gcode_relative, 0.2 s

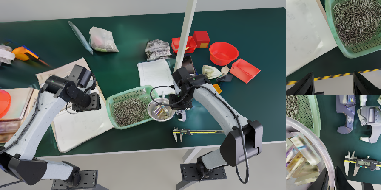R 269 -190 167, 15 21 -97, 1 -98 -21, 9. L 255 183 245, 25 -16 -96, -4 -99 15, 50. Camera -134 -27 882, 57 -2 -82, -6 -100 -2

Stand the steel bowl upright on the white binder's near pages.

T1 G91 G1 X-3.3 Y26.9 Z0.1 A-0.1 B0.1 C0.3 S0.0
T2 G91 G1 X-1.3 Y-11.5 Z-3.1 A-0.6 B0.7 C-0.1 S44.8
